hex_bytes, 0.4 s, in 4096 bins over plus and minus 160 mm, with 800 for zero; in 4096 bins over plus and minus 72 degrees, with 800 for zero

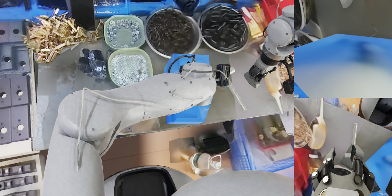R 503 785 283, 16 95 -26, -86 0 -51, 49. L 277 835 301, 21 88 42, 3 42 -91, 11. Camera 877, 16 96 25, 99 -16 0

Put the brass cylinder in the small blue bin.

80080080080080080097E81F8157117FC7FB7FFED6
